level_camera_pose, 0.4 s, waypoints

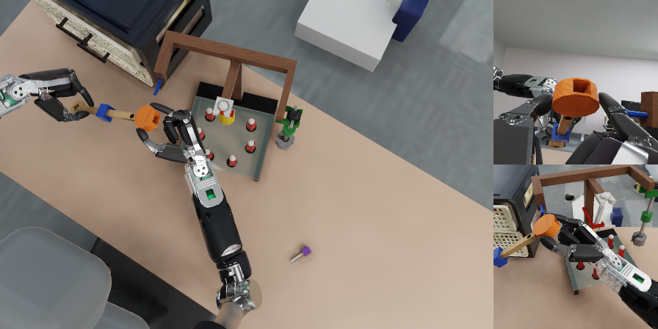R -186 857 292, -78 -51 35, 47 -12 87, 48, tips 22 10 163, 10 69 151, -2 34 79, -16 33 80, -26 24 71. L -330 937 339, 57 80 -19, 37 -4 93, 13, tips -23 31 158, -10 53 146, 2 34 81, 17 32 80, 27 23 72. Camera 1097, 1 97 23, 100 -1 0
R453714323422449535547488587048t500500500i500500500m500500500r500500500l500500500 L417734335557580481537496593013t500500500i500500500m500500500r500500500l500500500

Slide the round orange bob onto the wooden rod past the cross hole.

R452715323422448535547488587000 L417734335557580481537496593000t500499500
